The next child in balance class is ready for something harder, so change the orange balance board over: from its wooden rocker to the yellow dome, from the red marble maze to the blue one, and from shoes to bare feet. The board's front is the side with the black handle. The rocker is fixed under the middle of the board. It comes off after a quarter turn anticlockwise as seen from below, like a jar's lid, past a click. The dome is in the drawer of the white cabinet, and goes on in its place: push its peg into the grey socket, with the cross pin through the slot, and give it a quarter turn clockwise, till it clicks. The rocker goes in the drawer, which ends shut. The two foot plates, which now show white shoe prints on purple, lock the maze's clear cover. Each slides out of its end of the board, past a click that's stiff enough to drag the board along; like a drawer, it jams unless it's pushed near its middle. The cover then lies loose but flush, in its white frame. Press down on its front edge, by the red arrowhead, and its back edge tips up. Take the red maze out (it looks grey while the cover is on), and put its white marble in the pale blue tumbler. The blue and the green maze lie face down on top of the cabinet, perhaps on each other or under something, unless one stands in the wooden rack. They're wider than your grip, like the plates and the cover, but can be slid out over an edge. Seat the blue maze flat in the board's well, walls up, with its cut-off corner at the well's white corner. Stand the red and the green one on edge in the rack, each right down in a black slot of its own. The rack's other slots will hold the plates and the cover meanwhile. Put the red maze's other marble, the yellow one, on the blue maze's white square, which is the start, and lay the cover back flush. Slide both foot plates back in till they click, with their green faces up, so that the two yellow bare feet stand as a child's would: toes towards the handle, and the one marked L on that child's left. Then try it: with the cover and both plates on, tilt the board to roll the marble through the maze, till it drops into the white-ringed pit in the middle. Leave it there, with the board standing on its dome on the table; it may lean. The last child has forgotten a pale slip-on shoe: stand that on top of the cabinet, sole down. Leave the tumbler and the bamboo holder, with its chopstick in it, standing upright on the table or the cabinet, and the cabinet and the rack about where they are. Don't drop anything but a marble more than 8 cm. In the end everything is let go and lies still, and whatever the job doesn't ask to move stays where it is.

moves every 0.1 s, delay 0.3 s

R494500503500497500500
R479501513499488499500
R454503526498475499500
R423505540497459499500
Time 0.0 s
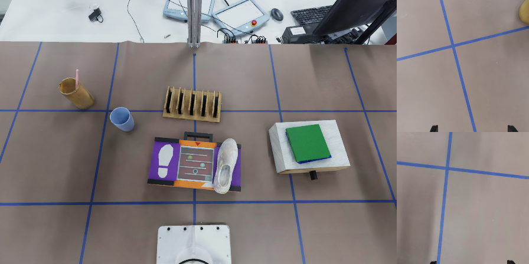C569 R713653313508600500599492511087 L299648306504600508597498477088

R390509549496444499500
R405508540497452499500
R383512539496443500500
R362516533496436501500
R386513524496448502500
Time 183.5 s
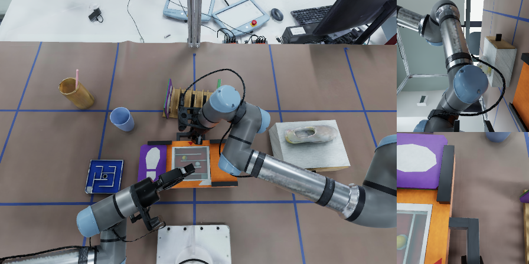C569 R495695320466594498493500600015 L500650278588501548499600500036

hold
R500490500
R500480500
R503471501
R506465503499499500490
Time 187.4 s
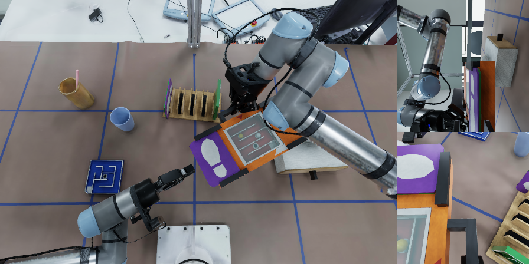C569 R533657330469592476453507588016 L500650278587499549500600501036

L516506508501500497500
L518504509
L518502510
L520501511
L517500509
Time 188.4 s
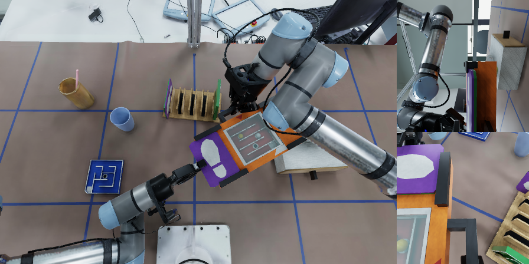C569 R533658330469592476453507588016 L510653282587494549505600502036

hold
L501501500500500500475
L500501500500500500490
L500500500500500500493
L500500500500500500493
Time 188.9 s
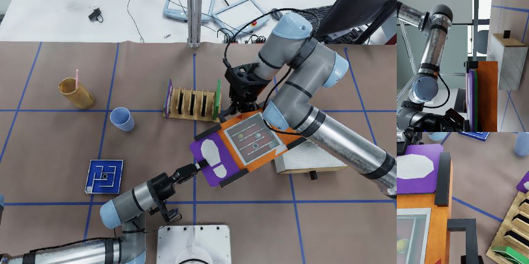C569 R533658330469592476453507588016 L510653283587494549505600502009

L500500500500500500493
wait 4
L494500497
L489500494
L484501492
L481501489
L479501488
L479501487
L478501487
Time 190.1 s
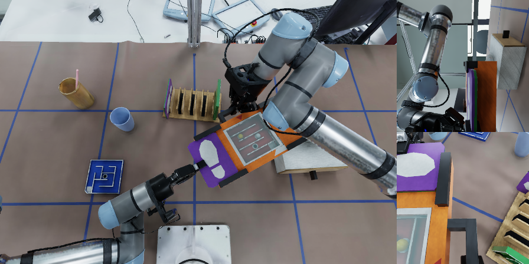C569 R533658329469592476453507588016 L509653282587494549505600502007

L478501487
L478501486
L478501486
L478501486
L478501487
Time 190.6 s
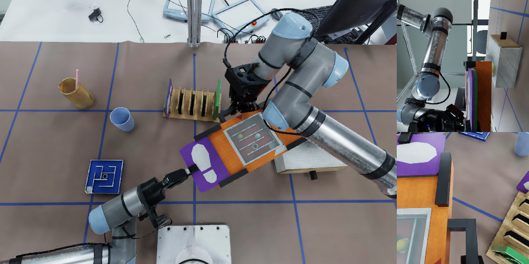C569 R533658330469592476453507588016 L502654279587494549505600502007

L484500490
L484500490
L485500490
L485500490
L485499491
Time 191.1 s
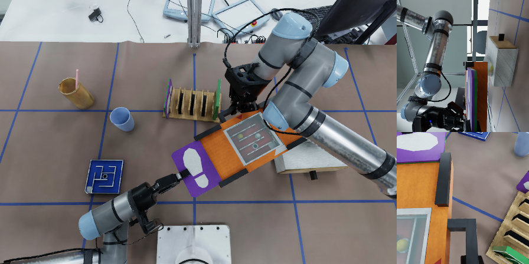C569 R533658330469592476453507588016 L496654275587494549505600502007

L480485488
L475471485
L479472487
L485478490
L491486494
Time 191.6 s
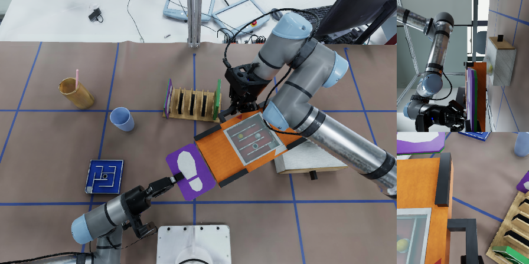C569 R533658330469592476453507588016 L492654273587494549505600502007

L496493497
L498496498
L499498499
hold
hold
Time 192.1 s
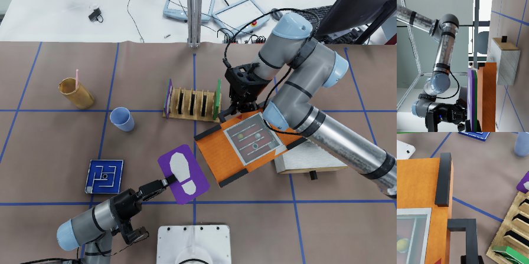C569 R533658330469592476453507588016 L487647270587494549505600502007

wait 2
L502499502
L507495508502501503493
L514488518505502506493
L521480531508503510493
L527472544511505515493
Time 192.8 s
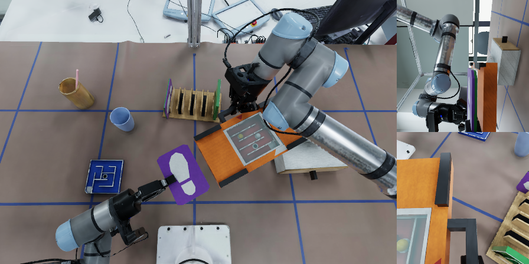C569 R533658330469592476453507588016 L487647270587494549505600502007

L529465555513506519493
L528460565514506523493
L523456572513506526493
L515453576512505527493
L505451576510505528493
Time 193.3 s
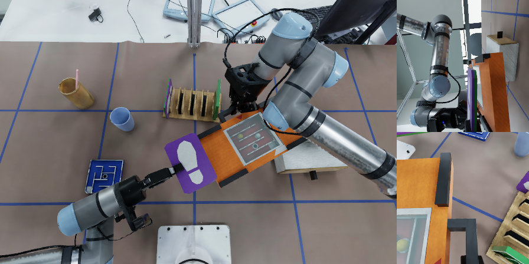C569 R533658330469592476453507588016 L493641279589501545494599511007

L496450574508504528493
L487451568506502527493
L481453561503501525493
L477457551502500521493
L477463540500500517493
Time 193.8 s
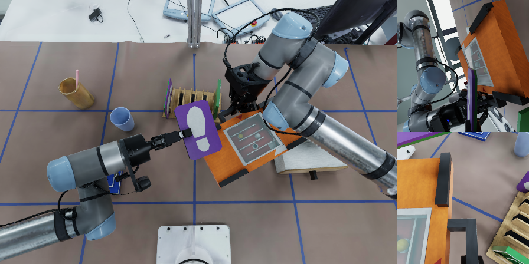C569 R533658330469592476453507588016 L497627301589521541467592523007

L481472529500500512493
L487481518500500508493
L492489511500500504493
L496493506
L498496503
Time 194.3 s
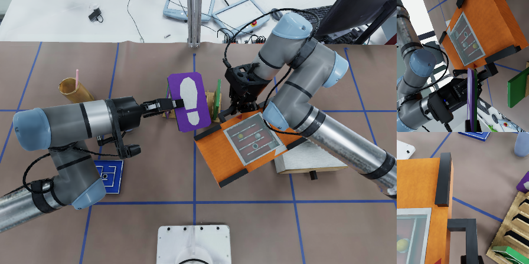C569 R533658330469592476453507588016 L491616315583539541449582525007

L499497502
L500498502
L500498501
hold
hold
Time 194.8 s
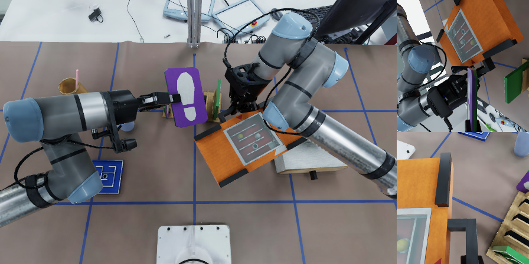C569 R533658330469592476453507588016 L490614317582541541447581525007

hold
L501504503500499502493
L505516510500499506493
L511533522499499511493
L517553536498499518493
L521571550497499525493
L523585561495499531493
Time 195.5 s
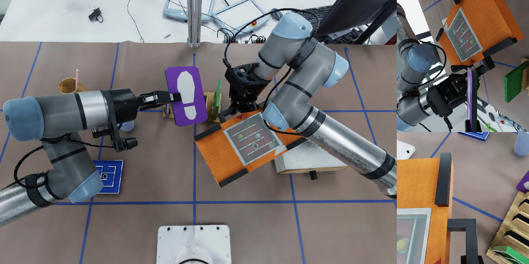C569 R533658330469592476453507588016 L490614318581542541446580525007

L523594568493500537493
L520596572490500540493
L516593572487500542493
L511585568484500543493
L505573561481500542493
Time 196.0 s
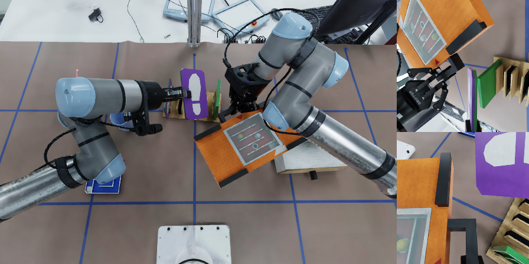C569 R533658330469592476453507588016 L496632331569560540429567522007

L500558552479500540493
L496543542478500536493
L494528532478499532493
L493515522478498528493
L493505514480498523493
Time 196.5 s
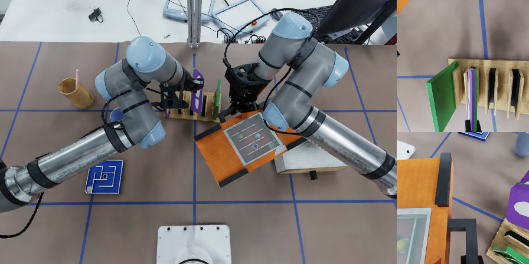C569 R533658330469592476453507588016 L500659352536589528407533514008

L493499508483498519493
L495496504488498513493
L496496502492499508493
L498498501495499505493
L498499501497500502493
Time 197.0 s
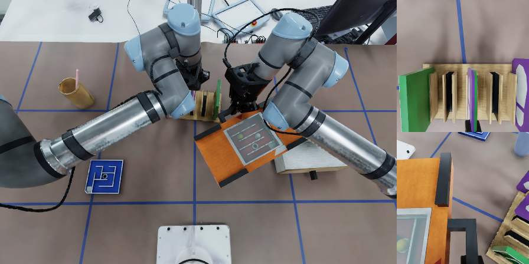C569 R533658330469592476453507588016 L498665360505600506400505509008

hold
hold
hold
hold
hold
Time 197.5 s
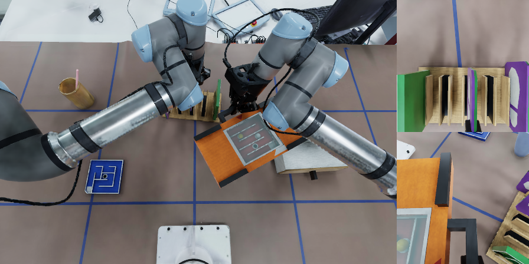C569 R533658330469592476453507588016 L497664361500600500400500508008

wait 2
L501505500
R500500500499500501490 L501510499
R500500500499500502490 L501514499
R500500500498500503490 L501518498
R501500501498500503490 L501521497
R501500501498500503490 L500522498
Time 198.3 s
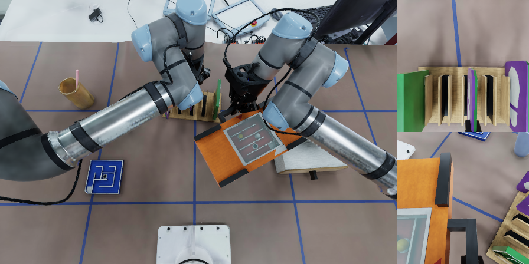C569 R533658330469592476453507588016 L497665361500600500400500508008

L500518498
L500517498
L500516498
R501500500499500501490 L500515498
L500515498
